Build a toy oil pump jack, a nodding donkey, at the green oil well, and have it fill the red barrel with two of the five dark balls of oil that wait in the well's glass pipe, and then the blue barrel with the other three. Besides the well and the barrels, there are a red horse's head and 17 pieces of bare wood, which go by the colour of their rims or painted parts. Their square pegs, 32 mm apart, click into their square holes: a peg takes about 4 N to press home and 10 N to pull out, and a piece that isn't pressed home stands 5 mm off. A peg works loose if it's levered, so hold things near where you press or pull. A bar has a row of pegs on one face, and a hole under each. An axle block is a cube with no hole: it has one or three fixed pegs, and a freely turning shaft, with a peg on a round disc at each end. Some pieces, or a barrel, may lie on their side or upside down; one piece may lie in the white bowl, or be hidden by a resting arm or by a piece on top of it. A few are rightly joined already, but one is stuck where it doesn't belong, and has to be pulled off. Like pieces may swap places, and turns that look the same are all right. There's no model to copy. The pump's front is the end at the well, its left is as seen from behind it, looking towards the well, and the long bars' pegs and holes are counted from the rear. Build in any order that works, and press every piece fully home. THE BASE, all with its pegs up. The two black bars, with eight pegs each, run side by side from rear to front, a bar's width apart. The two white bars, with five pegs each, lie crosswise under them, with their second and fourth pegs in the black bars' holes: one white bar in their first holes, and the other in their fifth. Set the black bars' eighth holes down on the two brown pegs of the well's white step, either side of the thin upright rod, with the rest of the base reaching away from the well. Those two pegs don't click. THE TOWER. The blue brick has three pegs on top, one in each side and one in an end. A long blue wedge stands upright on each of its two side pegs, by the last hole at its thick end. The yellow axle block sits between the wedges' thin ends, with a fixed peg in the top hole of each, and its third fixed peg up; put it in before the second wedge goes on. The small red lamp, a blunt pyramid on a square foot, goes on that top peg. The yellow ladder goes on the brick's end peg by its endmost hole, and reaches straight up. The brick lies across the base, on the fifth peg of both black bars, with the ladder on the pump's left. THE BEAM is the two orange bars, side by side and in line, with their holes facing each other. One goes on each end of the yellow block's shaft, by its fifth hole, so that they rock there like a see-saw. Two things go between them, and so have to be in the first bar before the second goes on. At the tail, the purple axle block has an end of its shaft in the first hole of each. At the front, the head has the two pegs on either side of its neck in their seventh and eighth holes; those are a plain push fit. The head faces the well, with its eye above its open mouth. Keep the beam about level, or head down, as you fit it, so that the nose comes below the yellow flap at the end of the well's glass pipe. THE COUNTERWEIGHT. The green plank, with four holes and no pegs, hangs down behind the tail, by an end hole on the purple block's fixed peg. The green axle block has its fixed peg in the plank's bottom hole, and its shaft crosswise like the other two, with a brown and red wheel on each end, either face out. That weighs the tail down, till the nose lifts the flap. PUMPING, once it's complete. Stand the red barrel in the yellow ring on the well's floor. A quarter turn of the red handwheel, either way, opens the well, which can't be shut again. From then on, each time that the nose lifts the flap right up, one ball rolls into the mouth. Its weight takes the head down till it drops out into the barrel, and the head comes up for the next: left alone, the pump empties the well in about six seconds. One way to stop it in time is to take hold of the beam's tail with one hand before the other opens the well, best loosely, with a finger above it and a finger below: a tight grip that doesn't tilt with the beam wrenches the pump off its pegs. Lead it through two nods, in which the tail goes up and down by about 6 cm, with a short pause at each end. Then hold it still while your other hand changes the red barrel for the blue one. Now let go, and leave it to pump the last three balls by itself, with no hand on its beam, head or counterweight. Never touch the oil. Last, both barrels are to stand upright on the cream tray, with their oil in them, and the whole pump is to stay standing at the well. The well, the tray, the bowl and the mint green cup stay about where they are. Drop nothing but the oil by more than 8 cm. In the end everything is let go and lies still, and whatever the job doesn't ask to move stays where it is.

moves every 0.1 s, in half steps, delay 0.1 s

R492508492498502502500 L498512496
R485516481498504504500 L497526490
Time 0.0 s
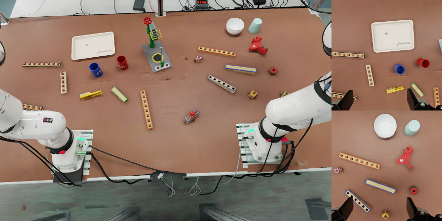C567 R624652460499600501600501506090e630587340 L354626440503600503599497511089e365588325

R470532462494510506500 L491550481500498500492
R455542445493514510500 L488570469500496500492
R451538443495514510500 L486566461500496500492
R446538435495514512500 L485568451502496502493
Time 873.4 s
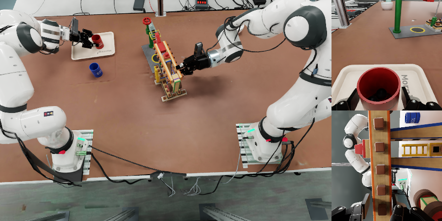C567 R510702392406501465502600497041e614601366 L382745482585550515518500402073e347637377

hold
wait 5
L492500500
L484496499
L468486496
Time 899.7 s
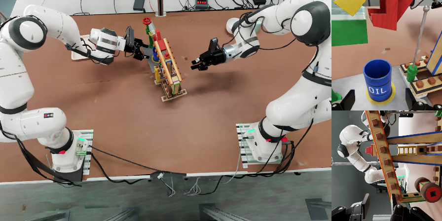C567 R532702400406501465502600496041e622600367 L472737452586550509511500401085e366626375

L507508514
L505506514
L505506512
L503506510
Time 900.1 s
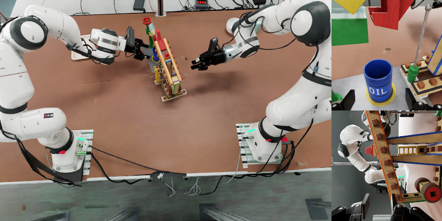C567 R532702400406501465502600496041e622600367 L472738452586550510511500401085e366627375

L504506506
L502504504
hold
hold
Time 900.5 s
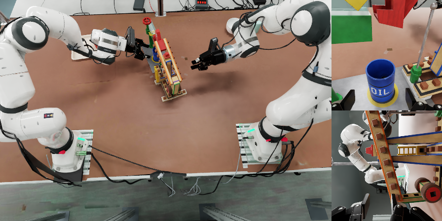C567 R532702400406501465502600496041e622600367 L473739454587549510512499401085e366628376

hold
hold
hold
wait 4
L504502498
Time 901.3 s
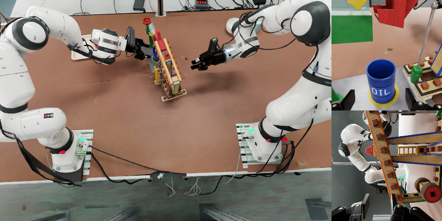C567 R532702400406501465502600496041e622600367 L473739454587549510512500401085e366628376

L510504499
L524512501
L534520504
L542526508
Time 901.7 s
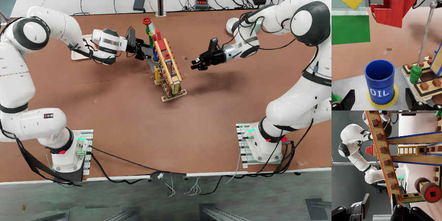C567 R532702400406501465502600496041e622600367 L474739453586550510511500401085e367629376

L543530513
L539528514
L533526514
L525520513
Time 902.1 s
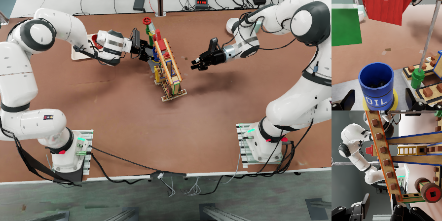C567 R532702400406500465502600496041e622600367 L480742453586550509510501401085e371632378

L521518513
L517514513
L517514511
L517512511
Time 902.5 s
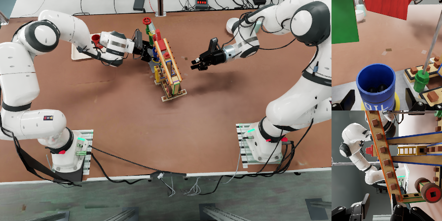C567 R532702400406500465502600496041e622600367 L483744454586550509510501401085e373634379

L516512509
L514512509
L510510509
L506508508
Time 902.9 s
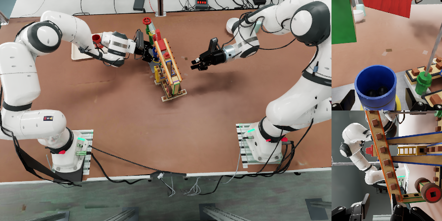C567 R532702400406500465502600496041e622600367 L485745454586550510510501401085e374636379

L504506508
L504506506
L504506506
L504504504
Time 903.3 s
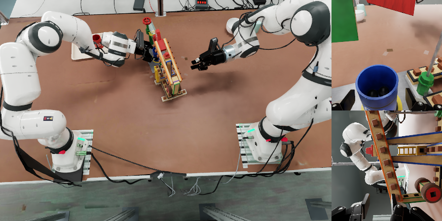C567 R532702400406500465502600496041e622600367 L485746455586550510511501401085e374637380

hold
hold
hold
L500496498
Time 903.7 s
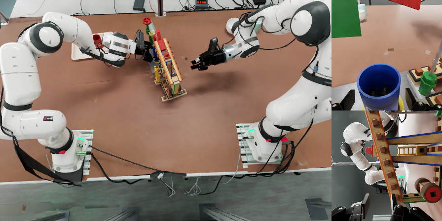C567 R532702400406500465502600496041e622600367 L485746455586549510511501401085e374638380

L500496496
L498498496
L498498496
L496500498
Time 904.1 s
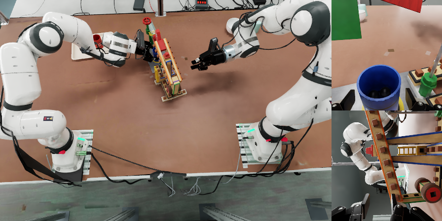C567 R532702400406500465502600496041e622600367 L486746455586549510512500401085e374638380

L496500498
L496500498500500502460
L496498498500500502460
L498498496500500502460
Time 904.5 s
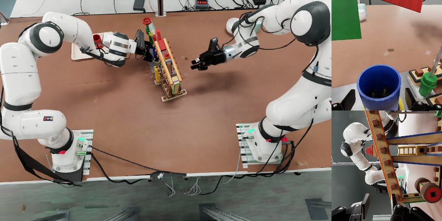C567 R532702400406500465502600496041e622600367 L486746455586550510512500401076e374638380

L498498496500500500460
L498498496500500500460
L498498496500500500460
L498498496500500500460
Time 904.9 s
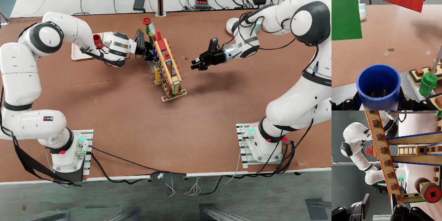C567 R532702400406500465502600496041e622600367 L485746456586550510512500401060e374638380

L498498496
L498498496
L498498496
L498498496
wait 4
L496492500
L494484498
L474474494
L454462493
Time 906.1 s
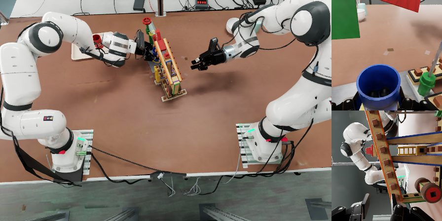C567 R532702400406500465502600496041e622600367 L485746455586550510512500401060e373637380

L430458492
L413456489
L409456485
L409460481500500496490
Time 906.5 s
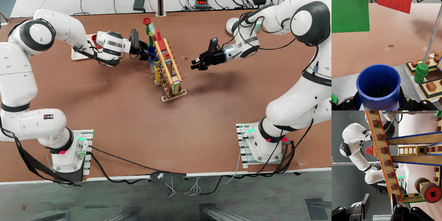C567 R532702400406500465502600496041e622600367 L475744454585551511513500401060e368632378

L411462481
L413462481
L441466485
L439464486
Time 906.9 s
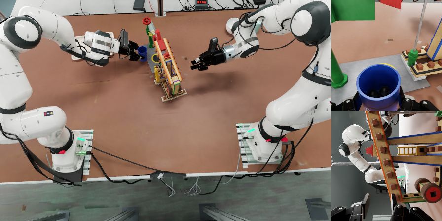C567 R532702400406500465502600496041e622600367 L460742452585552511514499401060e360626374

L437464488
L424462490
L440464493
L434464492
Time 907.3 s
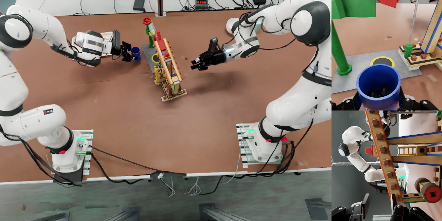C567 R532702400406500465502600496041e622600367 L450740449585551511514498401060e354622371

L428466490
L420466489504502498490
L436468492
L432466490
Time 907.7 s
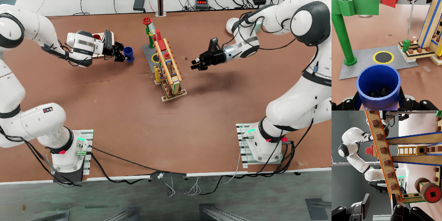C567 R532702400406500465502600496041e622600367 L438739448585551513516498401060e350618367

L428466490504504498490
L418466489504506498490
L436468492504506498490
L430468496504504498490
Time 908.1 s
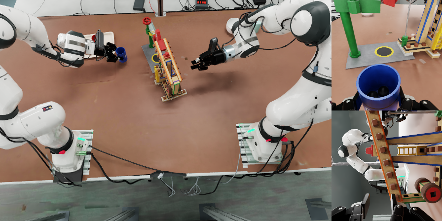C567 R532702400406500465502600496041e622600367 L427737446585550513517498401060e346614363

L428468498504504498490
L418468499504506498490
L411470509504506498490
L407474521504504498490
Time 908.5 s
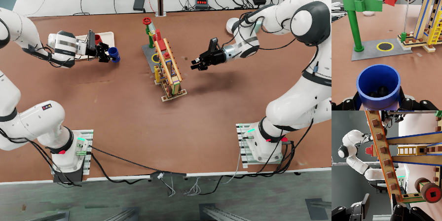C567 R532702400406500465502600496041e622600367 L415736445585550514517498401060e343612359

L410476529
L413478543
L419478555
L420482563
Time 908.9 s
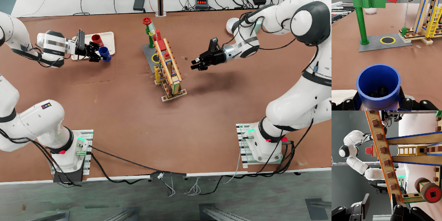C567 R532702400406500465502600496041e622600367 L401736447585551514517500401060e339612357

L445484557
L444492559
L440500561498502494490
L430504568498500494490
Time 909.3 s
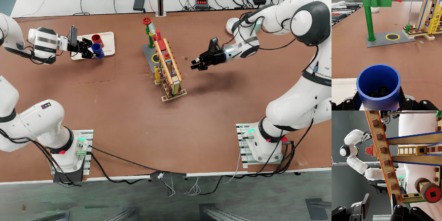C567 R532702400406500465502600496041e622600367 L390734452584552514516501401060e337613357

L442504559500500494490
L438504561500502494490
L434504560498502494490
L424504568498502494490
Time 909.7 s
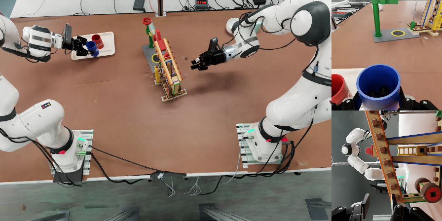C567 R532702400406500465502600496041e622600367 L380735457584552515518501402060e334617359

L440502559498502494490
L436504560498502494490
L432506560498502494490
L422508566498502494490
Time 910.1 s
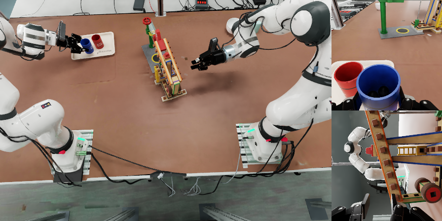C567 R532702400406500465502600496041e622600367 L370735463584552516518501402060e331622361

L439506555498502494490
L435510556500502494490
L439514553
L439514553
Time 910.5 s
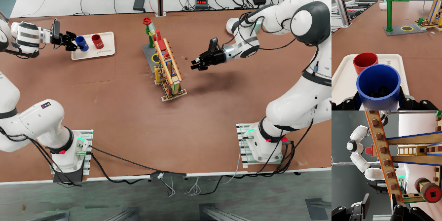C567 R532702400406500465502600496041e622600367 L360736468584551517519501402060e327628363

L451512545
L460518540
L468522534
L472524530
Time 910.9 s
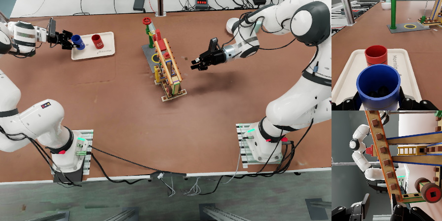C567 R532702400406500465502600496041e622600367 L353738472585550517519501402060e325634365

L480520527
L487520521
L493520518
L495522516
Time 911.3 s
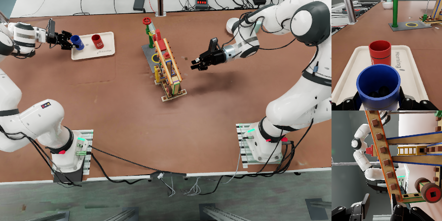C567 R532702400406500465502600496041e622600367 L351740474585550518519501402060e324638367

L497522514
L497522514
L497522514
L497518514
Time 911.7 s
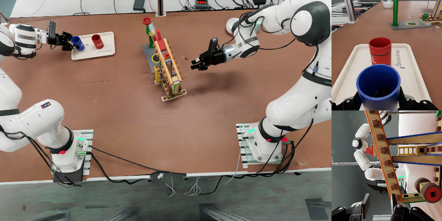C567 R532702400406500465502600496041e622600367 L350743474585549517520501402060e323640367

L497514516
L497510516
L497508514
L499506514
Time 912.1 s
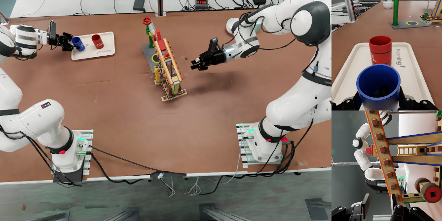C567 R532702400406500465502600496041e622600367 L350744474585549518520501402060e323641368

L499506512
L497506516
L493502518
L489496517
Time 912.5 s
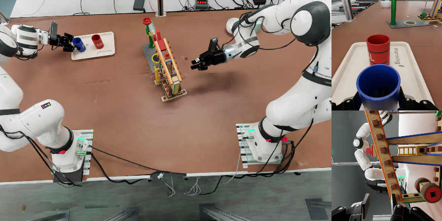C567 R532702400406500465502600496041e622600367 L351746474586549515517499402060e323643369

L489490511
L492490506
L496492500
L500496496
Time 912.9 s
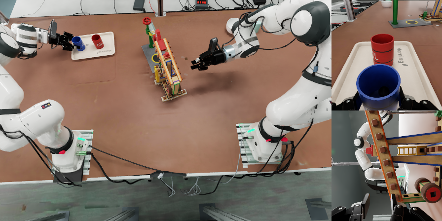C567 R532702400406500465502600496041e622600367 L350745477586549515518500402060e324645369

L502498494
L502498494
L502498494
L502498494
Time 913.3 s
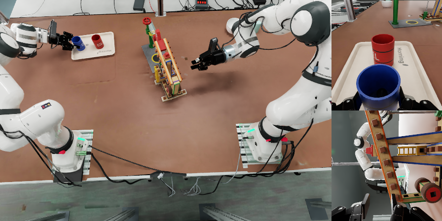C567 R532702400406500465502600496041e622600367 L350745477586549515518500402060e324645369

L502498494
L502498494
L502498496
L500496496
L500496498
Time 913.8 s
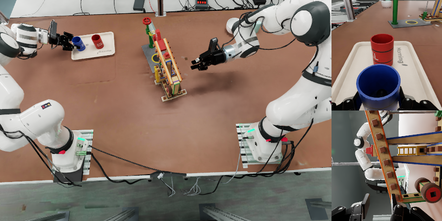C567 R532702400406500465502600496041e622600367 L350745476586549515517500402060e324645369

L498496498
L498494500500500500514
L498496500500500500512
L500496500500500500512
L500498498500500500507
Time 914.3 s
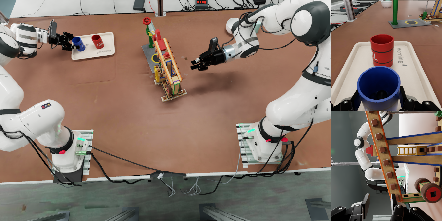C567 R532702400406500465502600496041e622600367 L350745476586549515517500402069e324644369

hold
L502506498
L502508500
L500506502
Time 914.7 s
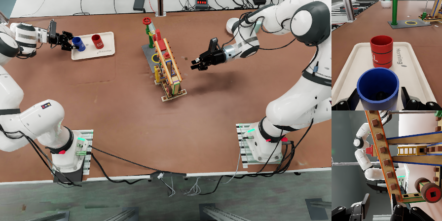C567 R532702400406500465502600496041e622600367 L350744476586549515517500401072e324643369

L500504504
L500504504
L500504504
L492500504
L484496501
L468486498
L454478497
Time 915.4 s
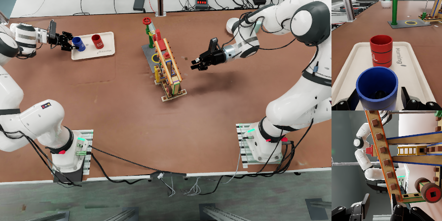C567 R532702400406500465502600496041e622600367 L349744475586549515518500402072e323643369

L444468495
L436462492
L440450491
L446440491
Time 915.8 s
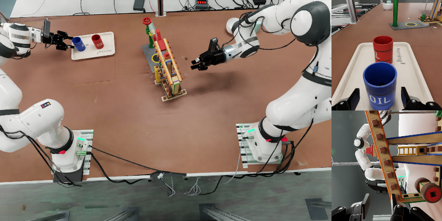C567 R532702400406500465502600496041e622600367 L342740475586548517519501402072e321643367

L456424491
L464412494498504504500
L474420494498504504500
L480434495498504506500
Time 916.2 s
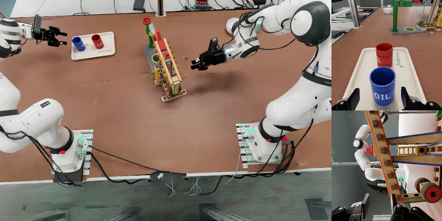C567 R532702400406500465502600496041e622600367 L335729474586547517519501402072e319640364

L488462495498502504500
L494484494
L496498494
L498504492
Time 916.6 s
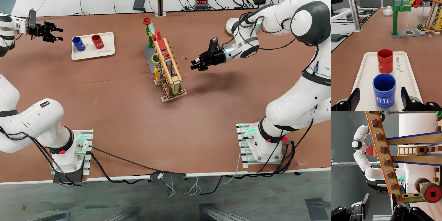C567 R532702400406500465502600496041e622600367 L334722474586548517518501402072e320637363

L498504494
L498502494
L498502496
hold
hold
